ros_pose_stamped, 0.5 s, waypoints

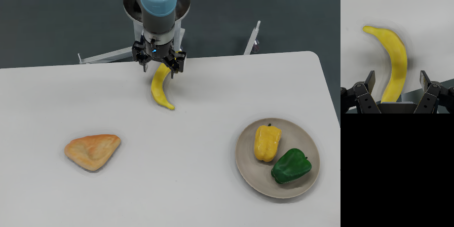R 373 86 61, 1 0 -100, -9 -100 0, 76. Camera 962 214 970, -45 -7 -89, -18 98 1
pose: {position: {x: 0.3731, y: 0.0862, z: 0.0606}, orientation: {x: 0.999, y: -0.045, z: 0.003, w: 0.000}}
gripper: {position: 0.0756}

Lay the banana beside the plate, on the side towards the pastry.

pose: {position: {x: 0.3703, y: 0.0825, z: 0.0166}, orientation: {x: 0.999, y: -0.050, z: 0.002, w: 0.000}}
gripper: {position: 0.0753}
